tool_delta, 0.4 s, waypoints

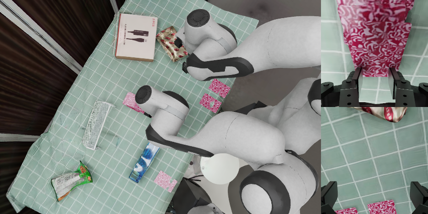R 152 1034 329, 12 98 -13, 73 0 69, 85. L 75 1101 87, 41 89 -21, 46 0 89, 32. Camera 1126, 0 99 14, 100 0 0

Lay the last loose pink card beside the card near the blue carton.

R563515493500511512501 L486500510500501498499
